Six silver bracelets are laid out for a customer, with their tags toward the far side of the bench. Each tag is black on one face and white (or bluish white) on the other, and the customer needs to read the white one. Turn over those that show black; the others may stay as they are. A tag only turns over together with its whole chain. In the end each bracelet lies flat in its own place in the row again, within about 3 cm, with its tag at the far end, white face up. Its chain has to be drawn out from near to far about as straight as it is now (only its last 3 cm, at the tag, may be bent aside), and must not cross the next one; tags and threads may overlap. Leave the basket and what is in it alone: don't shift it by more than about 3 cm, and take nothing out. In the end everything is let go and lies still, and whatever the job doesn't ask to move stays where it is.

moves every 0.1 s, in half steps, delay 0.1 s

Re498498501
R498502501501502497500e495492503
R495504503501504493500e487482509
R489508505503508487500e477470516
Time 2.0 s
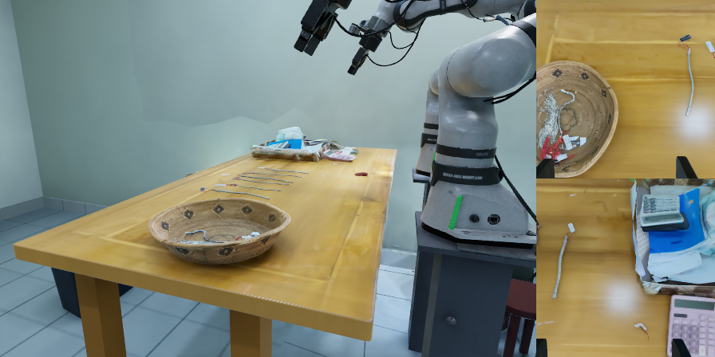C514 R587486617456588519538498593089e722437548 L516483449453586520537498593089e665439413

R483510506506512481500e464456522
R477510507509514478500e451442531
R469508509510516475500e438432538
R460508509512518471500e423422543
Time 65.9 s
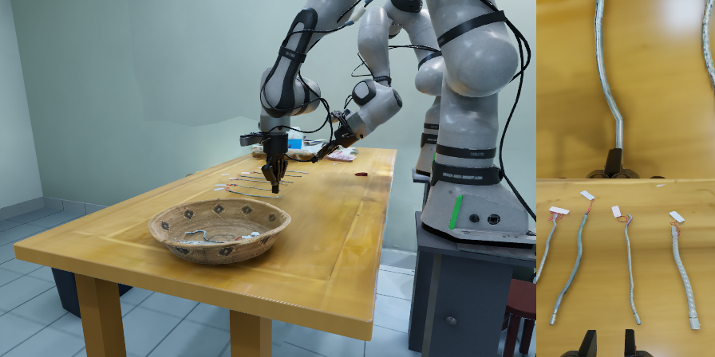C514 R543564561431564533544500590025e625427603 L505575501499600500552500585000e565423451

L440464541501518497525
L425480551501524497521
L415494558502526495512
L413508559501524493500
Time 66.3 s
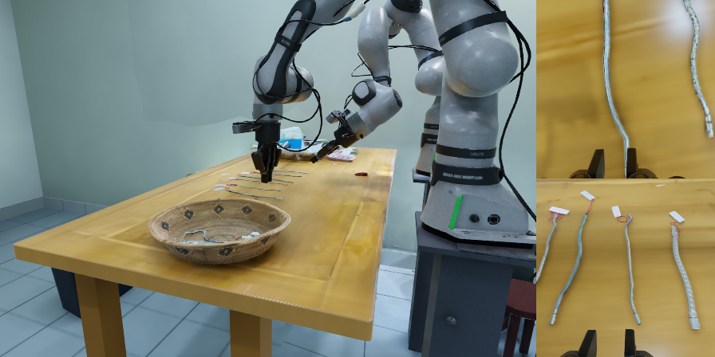C514 R543564561431564533544500590025e625427603 L496567505497600500558502581025e565423451

L410520561501524493500
L406526563501526493500
L406530563501526493500
L412530560501524493500
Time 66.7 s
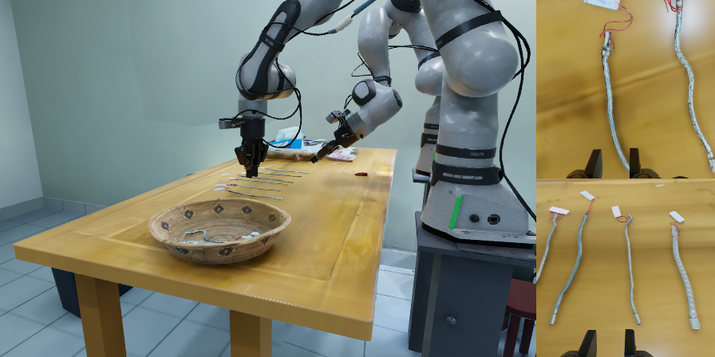C514 R543564561431564533544500590025e625427603 L483567513498600499567502574025e558428454

L421532556502522495500
L432530548502520495500
L444530539502518495500
L453528535502516495500
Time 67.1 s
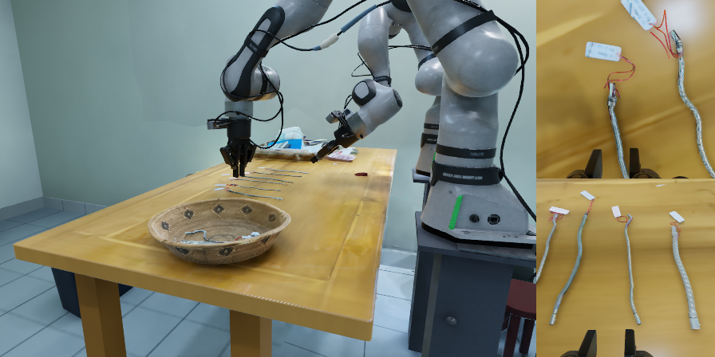C514 R543564561431564533544500590025e625427603 L475568517498600499572502569025e553433456

L464524527502512495500
L471524523501512493500
L475522522501514493500
L475522522502516495500
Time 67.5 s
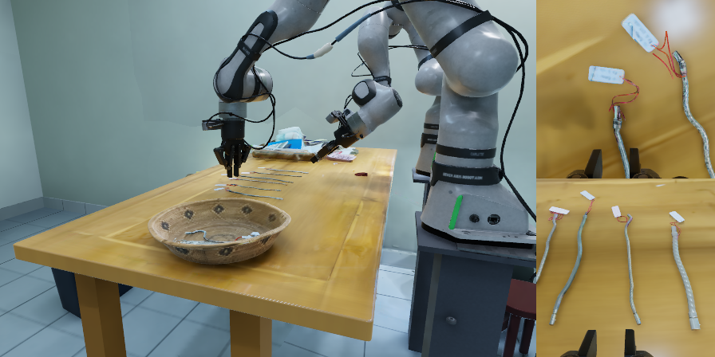C514 R543564561431564533544500590025e625427603 L471568520498600499576502565025e550437458

L474522520502516495500
L474524520502516495500
L478524518502514495500
L483522515502510495500
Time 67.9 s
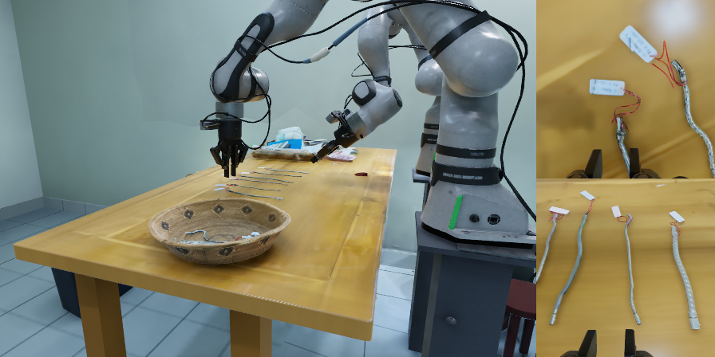C514 R543564561431564533544500590025e625427603 L469569521498600499579502561025e549439458

L488522511502508495500
L491520509502506495500
L493520508502506495500
L493520508501504493500
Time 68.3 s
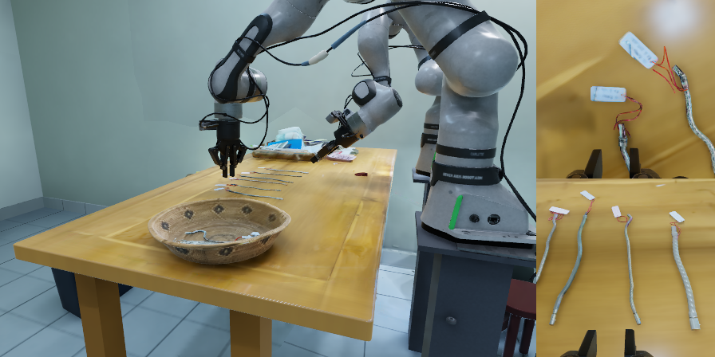C514 R543564561431564533544500590025e625427603 L468569522498600499580502560025e547440458

L493518508502504495500
L494514505
L495508503
hold
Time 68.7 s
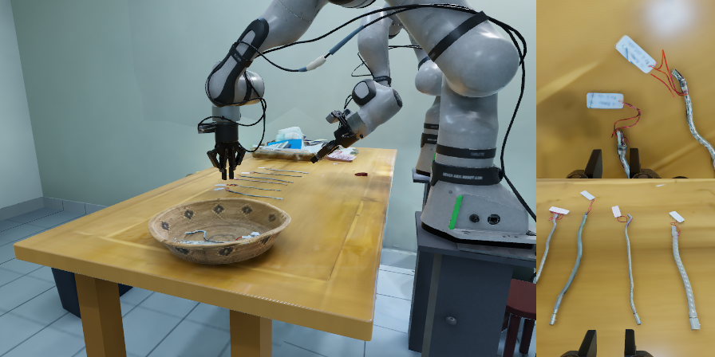C514 R543564561431564533544500590025e625427603 L467572523500600500581500559025e546442459

hold
L504494500
L504494500
L505496497
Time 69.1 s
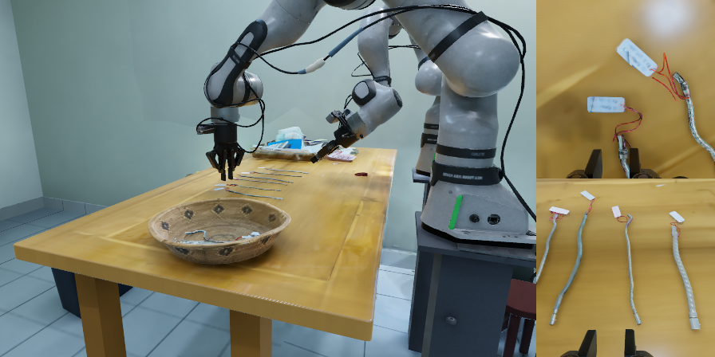C514 R543564561431564533543500590025e625427603 L467572523501600500581499558025e545443458

L504496496
L504496496
L504496496
L504496496
L504496496
L504496496
L504496496
L504498496
L503500496
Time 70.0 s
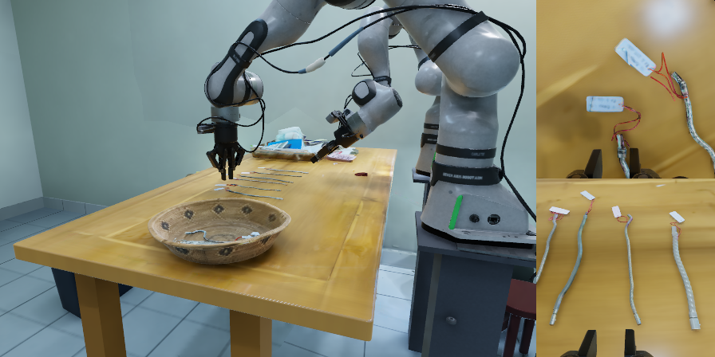C514 R543564561431564533543500590025e625427603 L467571523501600500581499558025e546442458

hold
hold
hold
hold
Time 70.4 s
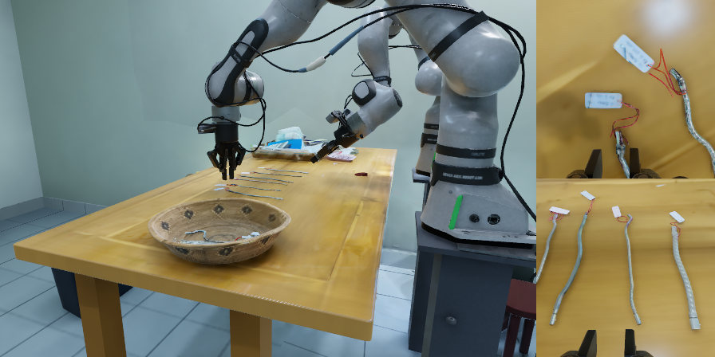C514 R543564561431564533543500590025e625427603 L468571523501600500581499558025e546442458

hold
hold
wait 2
L503518501500492500500
L505534497500486500500
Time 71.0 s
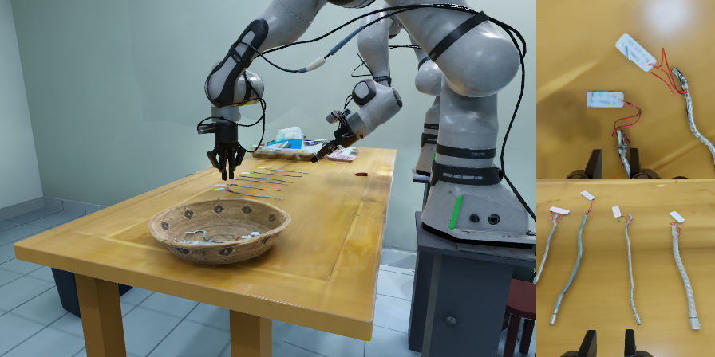C514 R543564561431564533543500590025e625427603 L468572522501600500581500559025e546442458

L506536499500486500500
L504542503503484501500
L501542506503486501500
L500542509503486501500
